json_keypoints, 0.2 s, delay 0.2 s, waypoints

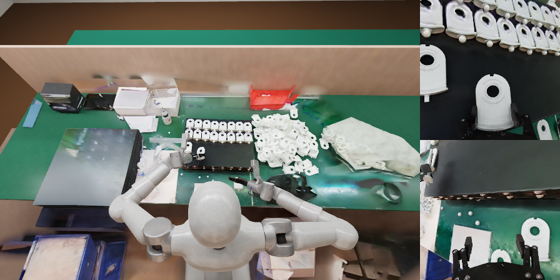R 362 -124 115, 53 54 -66, 10 -81 -58, 70. L 517 93 140, 47 -44 -76, -10 -89 45, 53. Camera -81 14 1349, 51 1 -86, -3 -100 -2
{"right": {"points": [299.0, -188.7, 193.8, 357.3, -87.2, 141.5, 366.7, -159.9, 88.9]}, "left": {"points": [460.7, 145.9, 231.6, 513.6, 60.5, 156.4, 520.6, 125.4, 123.3]}}

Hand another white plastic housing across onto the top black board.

{"right": {"points": [288.2, -177.6, 188.1, 351.1, -94.6, 113.3, 356.1, -178.4, 79.3]}, "left": {"points": [499.1, 128.6, 245.2, 550.1, 71.8, 147.6, 555.5, 132.1, 134.9]}}
